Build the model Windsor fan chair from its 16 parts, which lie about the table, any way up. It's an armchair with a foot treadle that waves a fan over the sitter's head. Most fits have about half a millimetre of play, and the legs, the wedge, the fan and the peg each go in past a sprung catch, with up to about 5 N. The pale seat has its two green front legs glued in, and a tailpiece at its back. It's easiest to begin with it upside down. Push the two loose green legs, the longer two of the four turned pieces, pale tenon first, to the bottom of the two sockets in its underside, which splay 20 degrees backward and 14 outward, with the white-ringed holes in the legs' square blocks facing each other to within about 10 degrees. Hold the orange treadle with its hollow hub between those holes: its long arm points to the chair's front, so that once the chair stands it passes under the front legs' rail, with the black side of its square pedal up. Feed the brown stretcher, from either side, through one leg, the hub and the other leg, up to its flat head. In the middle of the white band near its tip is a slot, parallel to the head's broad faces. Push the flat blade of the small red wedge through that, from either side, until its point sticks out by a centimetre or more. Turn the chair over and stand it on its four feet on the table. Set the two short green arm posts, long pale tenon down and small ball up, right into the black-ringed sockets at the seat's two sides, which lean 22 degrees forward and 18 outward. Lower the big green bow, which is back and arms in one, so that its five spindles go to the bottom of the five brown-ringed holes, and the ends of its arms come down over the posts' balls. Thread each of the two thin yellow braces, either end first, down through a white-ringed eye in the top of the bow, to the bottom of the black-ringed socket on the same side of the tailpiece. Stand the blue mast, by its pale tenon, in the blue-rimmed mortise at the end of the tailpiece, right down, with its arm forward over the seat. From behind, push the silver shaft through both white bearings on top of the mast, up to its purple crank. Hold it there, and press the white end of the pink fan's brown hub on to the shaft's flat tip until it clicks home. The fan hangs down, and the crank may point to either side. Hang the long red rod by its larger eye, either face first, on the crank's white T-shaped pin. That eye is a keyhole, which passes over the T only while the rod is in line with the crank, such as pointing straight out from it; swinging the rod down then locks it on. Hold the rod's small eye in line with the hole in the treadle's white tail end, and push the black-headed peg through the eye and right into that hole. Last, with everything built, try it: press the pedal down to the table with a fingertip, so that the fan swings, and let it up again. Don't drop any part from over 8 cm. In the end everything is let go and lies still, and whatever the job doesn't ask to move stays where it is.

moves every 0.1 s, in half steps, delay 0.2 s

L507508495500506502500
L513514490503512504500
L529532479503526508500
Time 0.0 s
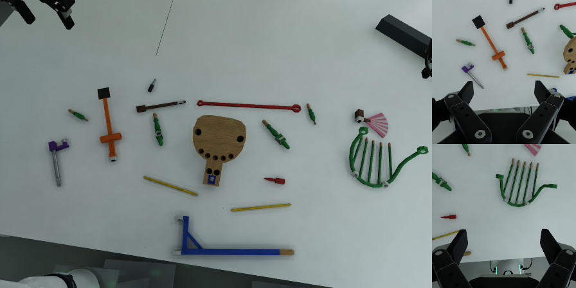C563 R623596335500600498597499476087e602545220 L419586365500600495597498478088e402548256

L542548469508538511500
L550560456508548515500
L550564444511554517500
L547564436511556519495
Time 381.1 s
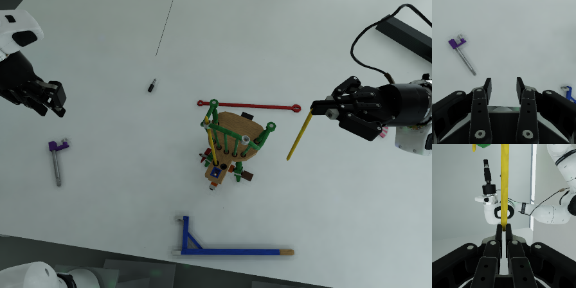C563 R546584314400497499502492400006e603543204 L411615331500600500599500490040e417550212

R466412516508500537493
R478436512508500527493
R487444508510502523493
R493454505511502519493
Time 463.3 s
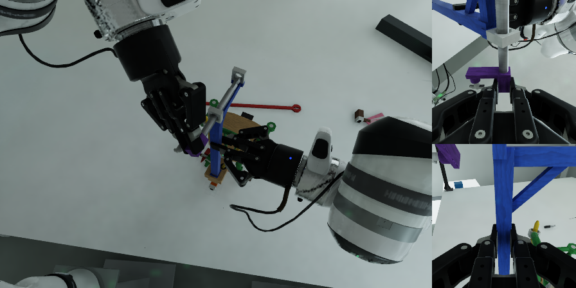C563 R503609308413518546546500589016e610544192 L496583292536571439566435463019e405545238

L503500508
L506500509
L506500513
L506498511
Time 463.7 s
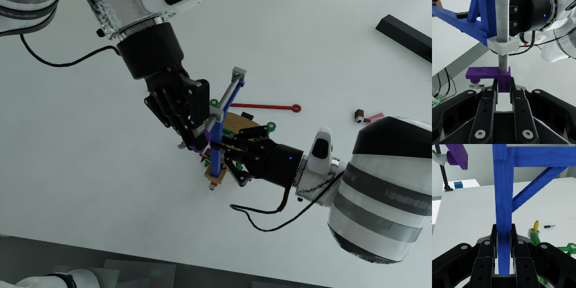C563 R503609308413518546546500589016e610544192 L497583294538572442567435463019e405545238

L506498515
L509498519
L509498519
L509498521
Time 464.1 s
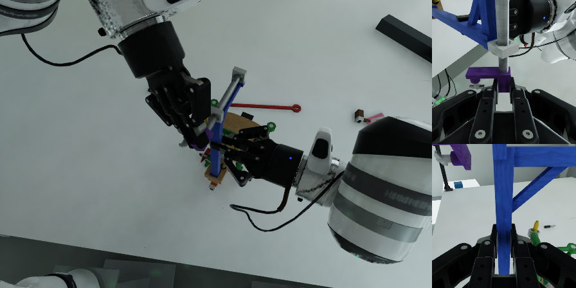C563 R503609308413518546546500589016e610544192 L497583295538572442567435463019e405545238

L509498521
L507498517
L509498519
L509498521
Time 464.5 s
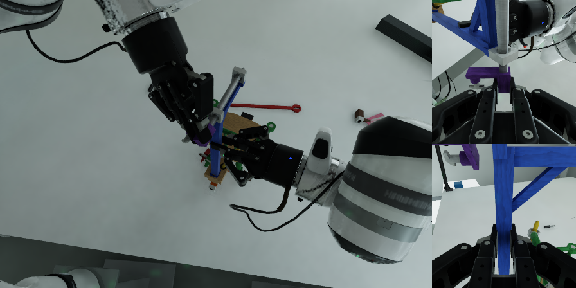C563 R503609308413518546546500589016e610544192 L499583297538572442566435463019e406545240

L507498517
L509498519
L509498519
L507498517
